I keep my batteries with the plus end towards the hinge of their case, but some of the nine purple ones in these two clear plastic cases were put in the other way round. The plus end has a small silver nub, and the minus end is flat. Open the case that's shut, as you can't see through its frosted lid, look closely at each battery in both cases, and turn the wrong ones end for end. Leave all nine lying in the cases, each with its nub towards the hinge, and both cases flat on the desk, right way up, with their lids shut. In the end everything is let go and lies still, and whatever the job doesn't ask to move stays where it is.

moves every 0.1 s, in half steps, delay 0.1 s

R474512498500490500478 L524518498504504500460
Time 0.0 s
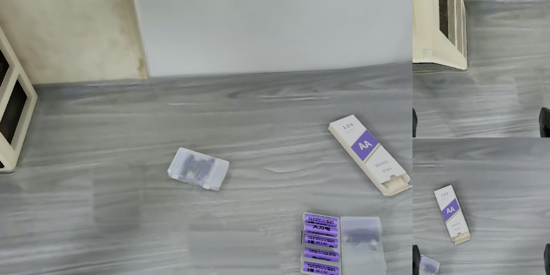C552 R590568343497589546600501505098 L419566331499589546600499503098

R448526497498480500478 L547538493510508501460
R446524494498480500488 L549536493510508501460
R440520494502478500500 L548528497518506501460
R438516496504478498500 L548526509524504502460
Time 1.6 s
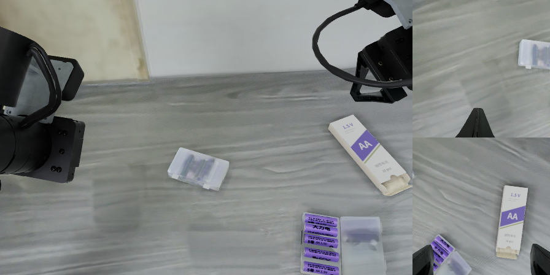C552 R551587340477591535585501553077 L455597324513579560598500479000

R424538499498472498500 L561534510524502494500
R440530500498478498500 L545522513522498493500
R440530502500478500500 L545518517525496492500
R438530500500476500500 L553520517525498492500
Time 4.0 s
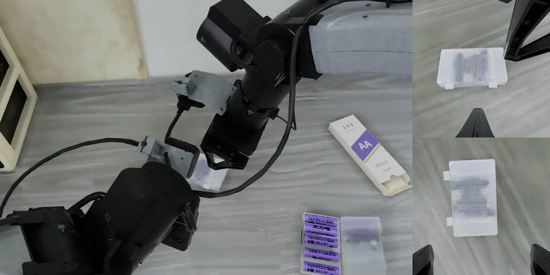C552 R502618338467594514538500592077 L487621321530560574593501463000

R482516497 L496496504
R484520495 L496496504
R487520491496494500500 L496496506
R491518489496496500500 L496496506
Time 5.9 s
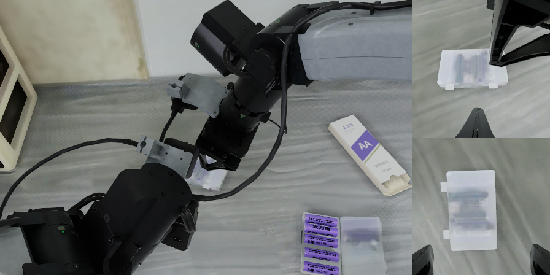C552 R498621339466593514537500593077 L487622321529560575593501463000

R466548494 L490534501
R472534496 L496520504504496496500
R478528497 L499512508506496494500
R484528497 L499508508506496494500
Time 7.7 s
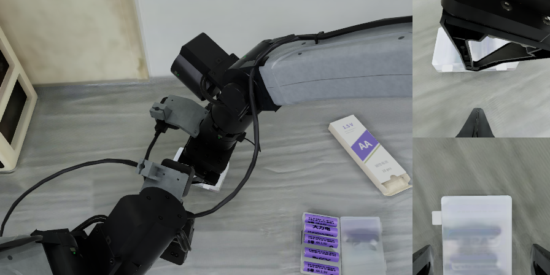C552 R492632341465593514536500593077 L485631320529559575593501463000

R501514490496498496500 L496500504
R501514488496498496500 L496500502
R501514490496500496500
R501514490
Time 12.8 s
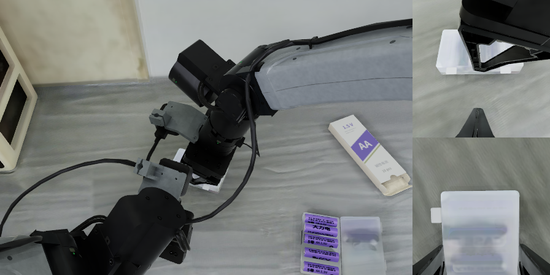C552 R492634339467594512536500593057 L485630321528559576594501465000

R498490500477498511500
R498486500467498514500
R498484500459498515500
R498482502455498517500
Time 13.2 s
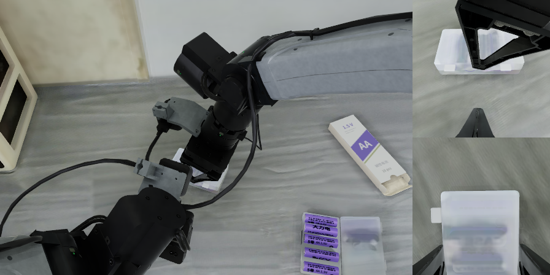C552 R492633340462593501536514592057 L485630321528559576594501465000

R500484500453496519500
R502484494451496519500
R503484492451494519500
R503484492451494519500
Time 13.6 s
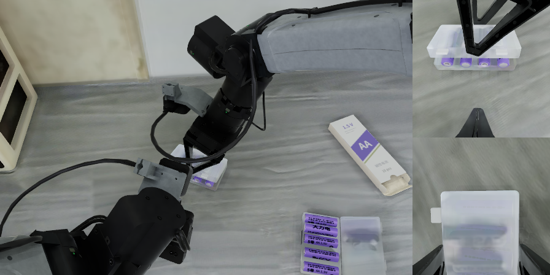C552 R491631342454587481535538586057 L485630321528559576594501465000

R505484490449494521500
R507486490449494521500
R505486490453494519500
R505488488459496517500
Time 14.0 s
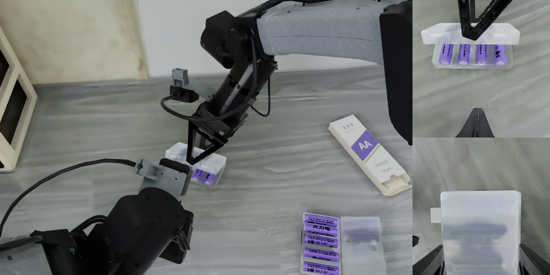C552 R491630344446575462530560574057 L485630321528559576594501465000

R505490486471496512500
R505494484482496507500
R503494484488494503500
R505496486492496501500
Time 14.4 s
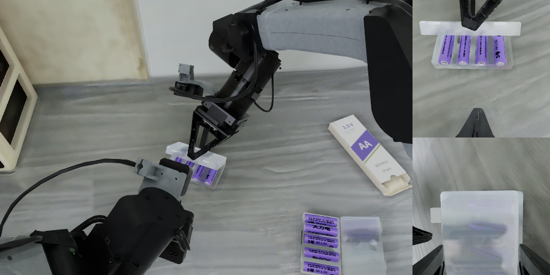C552 R492629343443569455528568568057 L485630321528559576594501465000

R503496490494496502500
R505496490494496502500
R505496490494496502500
R505496490494498502500
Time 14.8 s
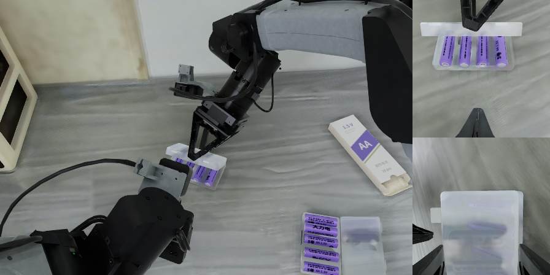C552 R492629343443568454527568568057 L485630321528559576594501465000

R503496492494498502500
R503496492494498502500
R503496492494498502500
R503496492494498502500
R503496492494498502500
R503496492
R502496494
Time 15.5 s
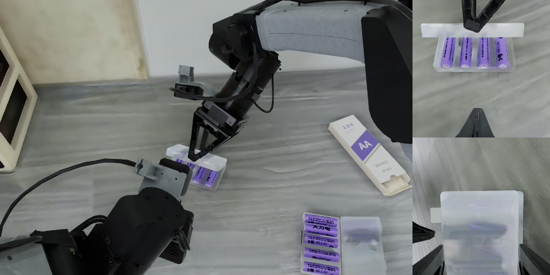C552 R492629343443567453526569567057 L485630321528559576594501465000

R502496496
R500496498
R500496498
hold
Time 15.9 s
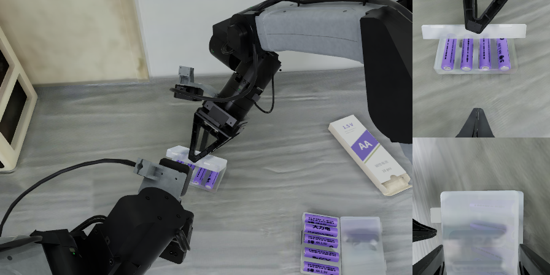C552 R492629342443567452526570567057 L485630321528559576594501465000

hold
hold
hold
hold
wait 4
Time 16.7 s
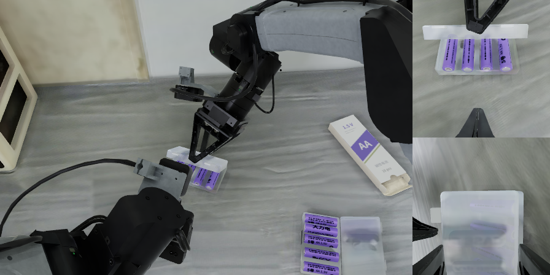C552 R492629342444567452526570566057 L485630321528559576594501465000

hold
R500498502502500500490 L507502522
L515502543
L524504560
L542492567500508496500
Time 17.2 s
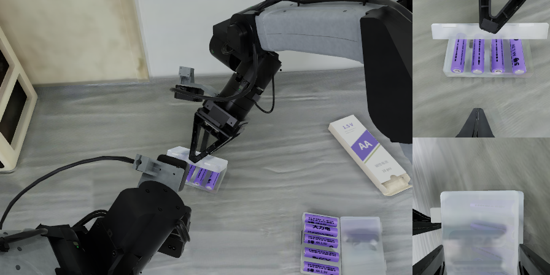C552 R492629342444567452526570566057 L483633326523560576595503468000

L546486561503510492500
L545486553502512494500
L538490531502512496500
L529490514502510496500
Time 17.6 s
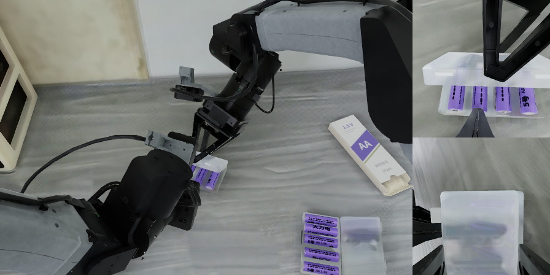C552 R492629342444567452526570566057 L487632334525560576595502468000

R500498502502500500517 L524492506502508496500
R500498502502500500517 L520494503500508496500
R500498502502500500512 L518494503500508498500
L518496503500506498500
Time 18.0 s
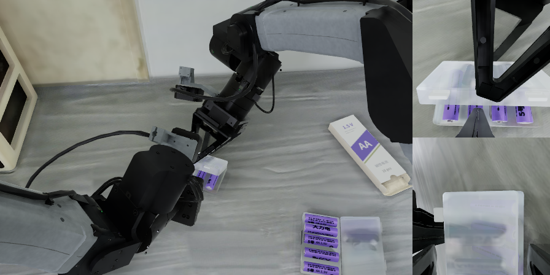C552 R492629342444567452526570566072 L488632335526559576594501466000

L516496503
L516496503
L516496503
L516494503
R511486511 L516494503
R523472520 L514494503
R547458519506502498500 L514496503
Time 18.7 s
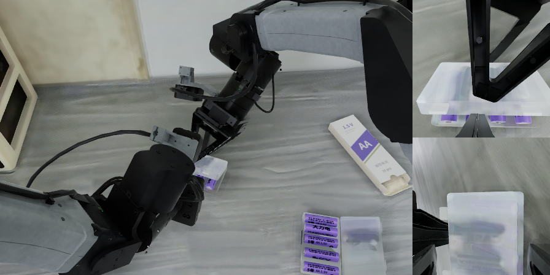C552 R492628343443567452526570567072 L488632335527559576594501466000

R569454513510506495500 L514496503
R580456499511506491500 L514496503
R581456481519510489500 L516488507498506500500
R580464469525512486500 L517482511494506500500
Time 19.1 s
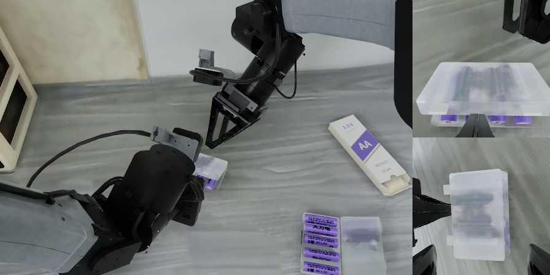C552 R503621345443571459531565569072 L488632335527559576594501466000

R575478463525512486500 L513480511492504501500
R570482474529516484500 L507482509490502503500
R571486481531518482500 L504484506488502505500
R571492483529520482500 L503484508490502505500
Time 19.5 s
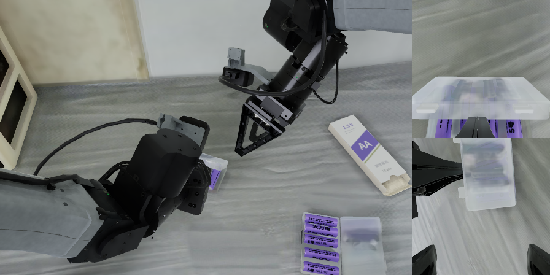C552 R515617337446579471540554574072 L491629338527561574594500465000

R573488481531520482500 L503484510490502505500
R577488481531522480500 L503488510488502505500
R573492481527520480500 L503488510488502505500
R549496493519516485500 L505490514488504505500
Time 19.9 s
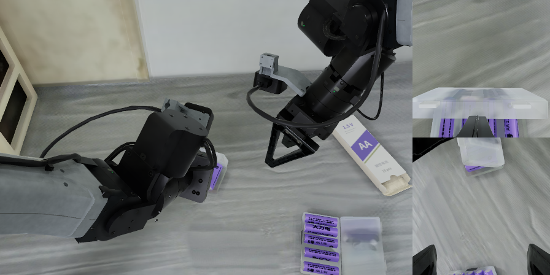C552 R526613331452587488550539577072 L492625341526564572594500466000

R528504506511510489500 L507496514486504507500
R513512509503506492500 L507504518483504509500
R510514505500504494500 L509510519481504509500
R508512503 L507516518479504509500
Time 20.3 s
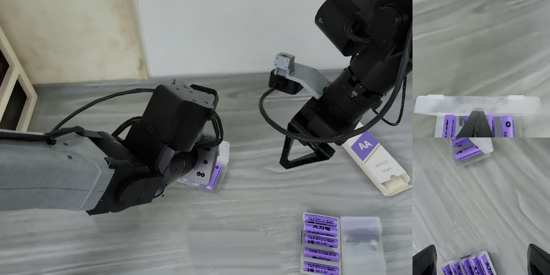C552 R529612331454589493553534578072 L494623345526567569594500466000

R506512502 L507518518479504509500
R506512502 L503518508483504509500
R506510502 L500516498488504507500
R500512502500494496460 L488492473490502505518
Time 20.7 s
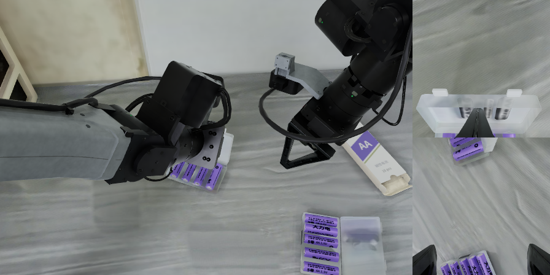C552 R529612331455589493553533578072 L495624349524572565594500465000

R494514504501484492460 L479464457492500503518
R494514504501482492474 L479456459494500502513
R489512507501476492495 L461456453494492502500
R488510501503470490500 L439478446488486505500
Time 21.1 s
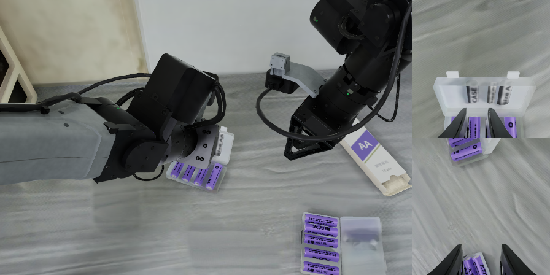C552 R528613333456590491550532581028 L492617345524572565594499466017

R484510499503466488500 L420494435483480509500
R488512495503470490500 L430504441483482509500
R492514495501470490500 L426506443483478509500
R492514495501470488500 L417510444481476509500
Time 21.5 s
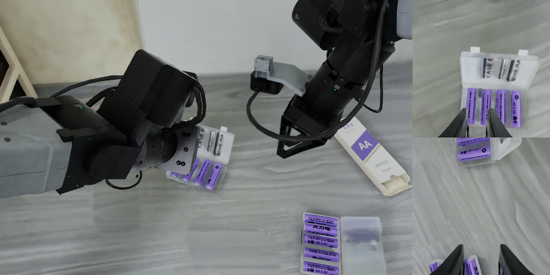C552 R525613333461591488539529588028 L484614338519576562596499472017

R488514497501466488500 L404510440481472509500
R490512495501470490500 L415508448485476509500
R494514494501470490500 L417508446483476509500
R494514496503468488500 L413510444481476509500
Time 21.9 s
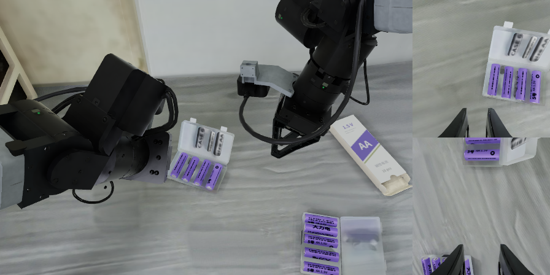C552 R523614334466593484527526593028 L474613332512579560598498482017

R490514495503466488500 L402510437479472509500
R490514495501472490500 L417510444484476507500
R494514494501472488500 L420512441482478507500
R494516496501470488500 L416514438480476507500
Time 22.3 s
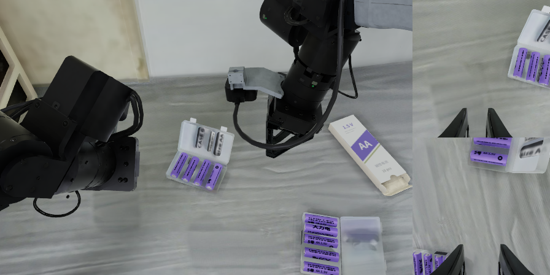C552 R521614334471594483515522596028 L463612326505582557600498494017

R490516495503466488500 L406512434478474507500
R494516496501470490500 L426512441480480505500
R494516494501470488500 L428516435478482505500
R494514496503468488500 L426518431476482502500
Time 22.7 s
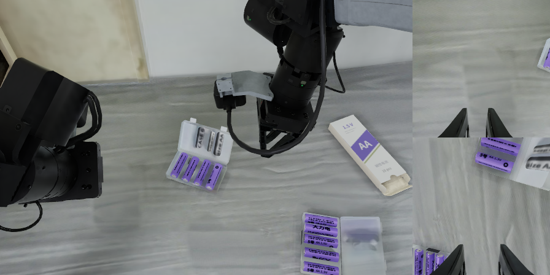C552 R518615335476595482502519598028 L451610321498585553600498506017

R490514495503466488500 L417516424474478502500
R494516494501472488500 L436514436478484503500
R492518495503466488500 L444516436476488502500
R490518495505458486500 L446516436476490500500
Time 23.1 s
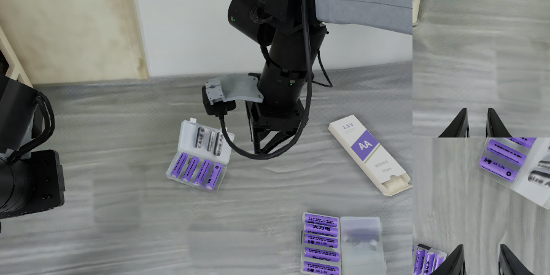C552 R516615335481597482488516598028 L440609315492587548598498519017

R482518497509448487500 L457514447480494501500
R480518497509444487500 L481512459486500501500
R484520497509444487500 L500512470488506501500
R486520499511444487500 L503512478490506501500
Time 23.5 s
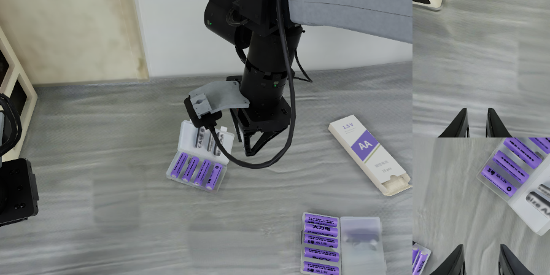C552 R510615336487598485465509593028 L434609310489589544597499525017

R486522499511444487500 L503512480490504499500
R484520499511444487500 L503512482490504499500
R484520501511444489500 L503512482490504499500
R484522501513444489500 L503510482492504499500
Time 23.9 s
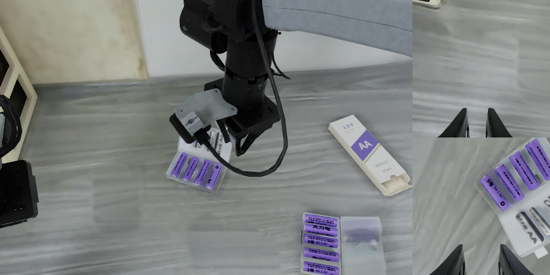C552 R506616337493599491442503581028 L434609310490589544597499524017

R484522503513444491500 L503510482492504501500
R480524505513444491500 L501510482492504501500
R473526508514444495500 L501510482492504501500
R471528510514444495500 L499510482492502501500
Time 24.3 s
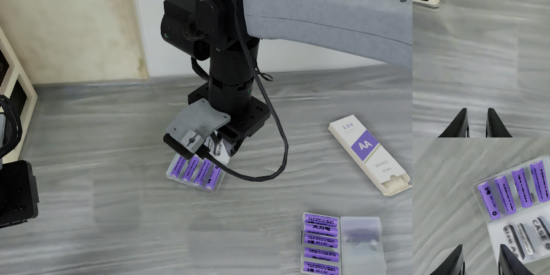C552 R502617337496600496423499563028 L434610310490589544597499524017

R465538512514446497500 L501510482492502501500
R465546512512452497500 L501510482492502501500
R467548512510458499500 L499510482492502501500
R473546510506472496500 L499510484492502501500
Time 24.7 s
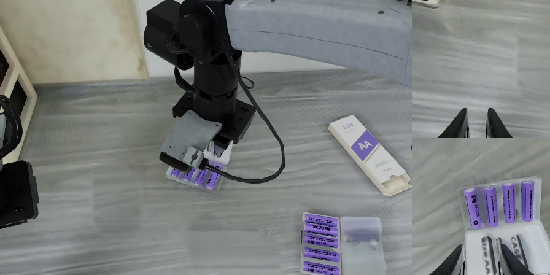C552 R497621338495600502410495543028 L434610310490590543597499524017

R482544507504482496500 L499510484492502501500
R488542503502490494500 L501510484492502501500
R490538501500494494500 L501510484492502501500
R494538500500496494500 L499510484492502501500
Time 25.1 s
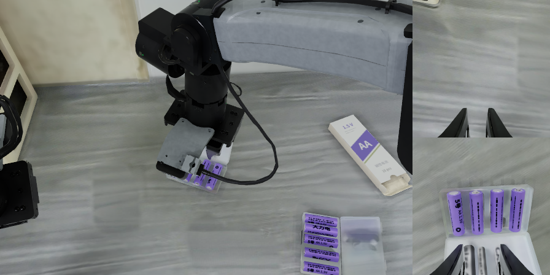C552 R494624340493600504408492538028 L434610310490590543597499524017

R494540498499496492500 L499510484492502501500
R494540500499496492500 L499510484492502501500
R496538498499496492500 L501510484492502501500
R498530498498496494500 L501510484492502501500
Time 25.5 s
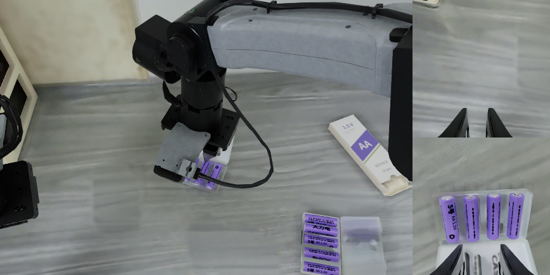C552 R493627340494600503407494537028 L434610310490590543597499524017

R500520498 L499508486494502500500
R500518496500496494500 L501508486494502500500
R502518496498498494500 L501508488
R502518496498498494500 L501508488
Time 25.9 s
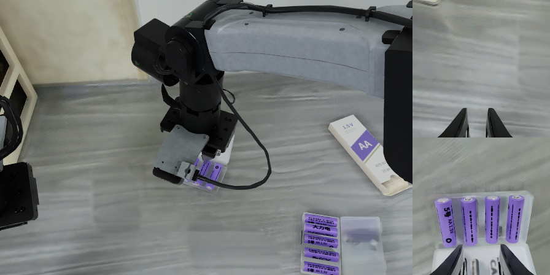C552 R493628340494600504407493537028 L434610310490590543597499523017

R502518496498498494500 L501508488
R502518496498498494500 L501508488
R502518496498498494500 L501508488
R502516496 L501508488
R502512496 L501508488
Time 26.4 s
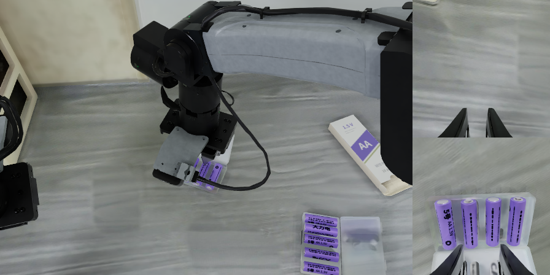C552 R493629340496600503407495537028 L434610310490590543597499523017

R502504498 L501508488
L501508488
L501506488
L501506492
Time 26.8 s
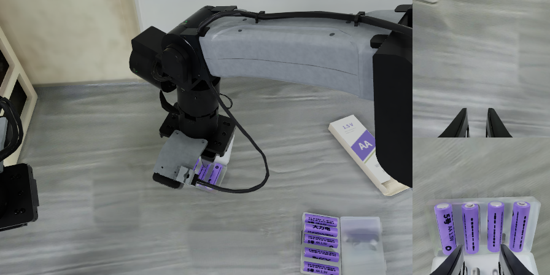C552 R493630340496600503407495536028 L434610309491591541597500523017

L500504494
L500502496
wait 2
R506502494496500498495
R511506489494500496495
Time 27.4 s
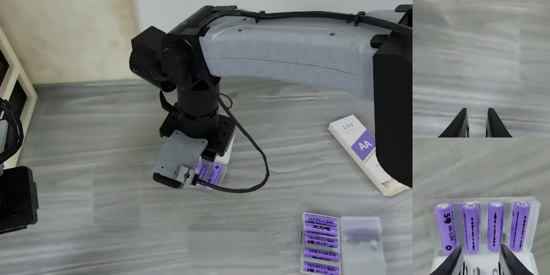C552 R493630339497600503407496536026 L434611308491591541597500523017

R511510489494500496494
R509516491494500496500
R507520490494500496500
R507524490492500493500
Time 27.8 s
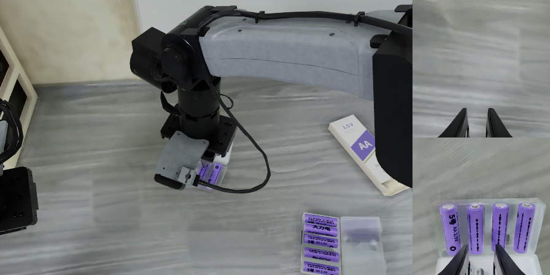C552 R493630339498600502407497536021 L434611308491591540597500523017

R509524491492500493500
R507522490494500496500
R505518492494500496500
R505520492494500496500
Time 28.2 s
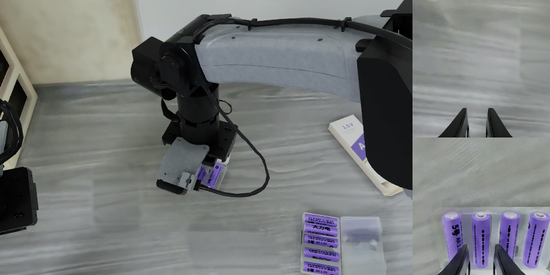C552 R494633338501600500407501536021 L434611308491591540597500523017

R505522492494500496500
R505520492494500496500
R505516492
R504512494
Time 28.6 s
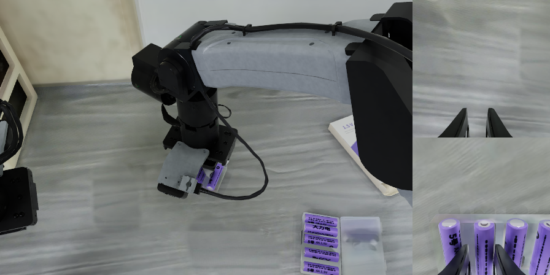C552 R495636338503600498407503536021 L434611308491591540597500523017

R502510494
R502508494
R502508494
R502508494
R502508494
R502508494
R502508494
R502508494
R502506494
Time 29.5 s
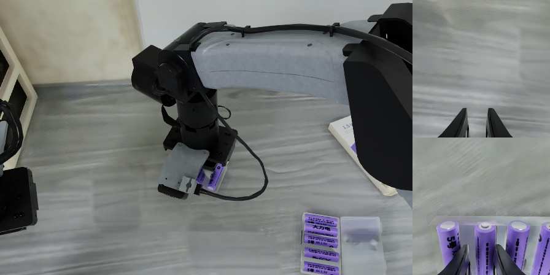C552 R495637338503600498407504536021 L434611308491591540597500523017

R502506494
R502506496
R502506494
R502504496
R502504496
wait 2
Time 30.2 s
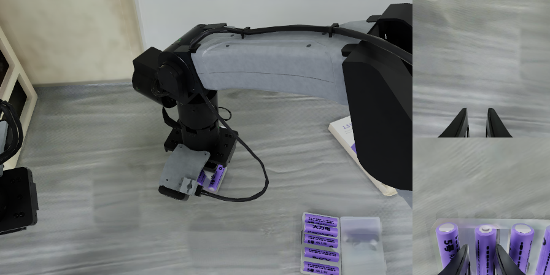C552 R495637337504600497407504536021 L434611308491591540597500523017

hold
R500502498498500500495
R500500498498500500495
R500500500500500500493
R500500500500500500493
R500500500500500500494
